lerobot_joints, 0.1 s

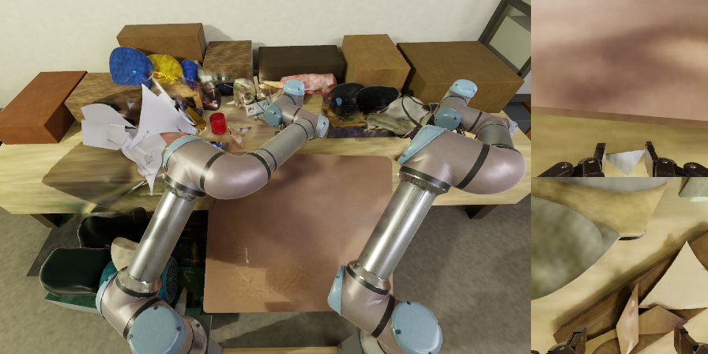R joints 54 -43 60 -113 -86 145, 741 -660 77, 10 0 -99, -1 -100 -1, 88. L joints 54 -36 47 -101 -90 -36, 750 -69 67, 0 0 -100, -2 100 0, 42. Camera -108 36 922, 63 1 -78, -1 -100 -2
{"right_j1.pos": 53.9, "right_j2.pos": -42.7, "right_j3.pos": 60.3, "right_j4.pos": -112.7, "right_j5.pos": -86.3, "right_j6.pos": 145.1, "right_grip.pos": 100, "left_j1.pos": 54.3, "left_j2.pos": -35.8, "left_j3.pos": 47.4, "left_j4.pos": -101.1, "left_j5.pos": -90.2, "left_j6.pos": -36.0, "left_grip.pos": 48}

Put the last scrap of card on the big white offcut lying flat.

{"right_j1.pos": 53.9, "right_j2.pos": -42.7, "right_j3.pos": 60.3, "right_j4.pos": -112.7, "right_j5.pos": -86.3, "right_j6.pos": 145.1, "right_grip.pos": 100, "left_j1.pos": 54.5, "left_j2.pos": -36.0, "left_j3.pos": 47.5, "left_j4.pos": -101.2, "left_j5.pos": -90.2, "left_j6.pos": -36.1, "left_grip.pos": 2}
